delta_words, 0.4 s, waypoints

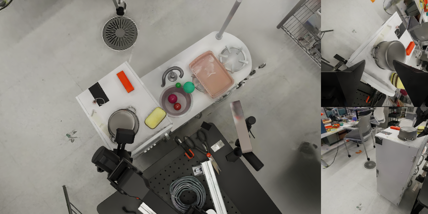R -145 1077 23, -21 85 48, 22 -44 87, 67. Camera 1146, 0 99 15, 100 0 0

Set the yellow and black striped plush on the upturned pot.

R right 44 up 3 away 51 tipnear 7 ccw 22 tipright 14 open 1
